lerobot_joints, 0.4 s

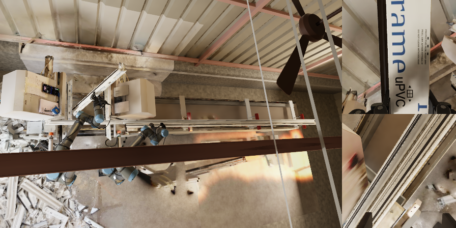R joints -135 -99 -82 -82 110 11, 384 -701 456, 32 12 -94, -77 -54 -34, 87. L joints -118 -112 -77 -17 120 22, 709 -124 596, 92 5 -38, -17 -83 -53, 46. Camera -2 -2 2652, 22 -39 -90, -9 -92 38
{"right_j1.pos": -135.1, "right_j2.pos": -98.9, "right_j3.pos": -81.7, "right_j4.pos": -82.2, "right_j5.pos": 109.5, "right_j6.pos": 11.3, "right_grip.pos": 99, "left_j1.pos": -117.7, "left_j2.pos": -112.2, "left_j3.pos": -77.0, "left_j4.pos": -17.3, "left_j5.pos": 119.7, "left_j6.pos": 21.5, "left_grip.pos": 52}

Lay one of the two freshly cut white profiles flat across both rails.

{"right_j1.pos": -135.1, "right_j2.pos": -98.9, "right_j3.pos": -81.7, "right_j4.pos": -82.2, "right_j5.pos": 109.5, "right_j6.pos": 11.3, "right_grip.pos": 99, "left_j1.pos": -116.5, "left_j2.pos": -113.2, "left_j3.pos": -77.0, "left_j4.pos": -18.1, "left_j5.pos": 118.5, "left_j6.pos": 20.1, "left_grip.pos": 5}
